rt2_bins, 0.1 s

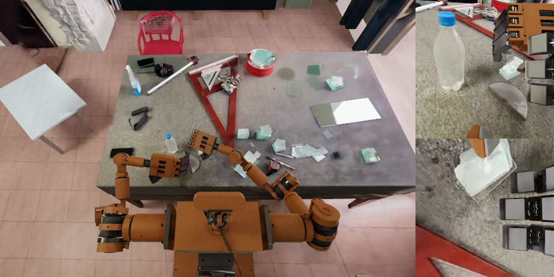R 557 70 52, 24 -35 -91, -96 -25 -16, 33, tips -134 -52 132, -145 -103 127, -108 -120 125, -86 -144 112. L 389 259 153, 64 19 -74, 54 -80 26, 77, tips -132 52 135, -169 139 127, -145 167 127, -118 191 115. Camera -110 28 1374, 49 1 -87, 0 -100 -1

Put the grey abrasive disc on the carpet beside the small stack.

0 128 127 125 128 128 123 183 128 128 128 128 128 128 128 128 128 128 128 128 128 128 128 128 128 128 96 128 128 128 128 128 128 128 128 128 128 128 128
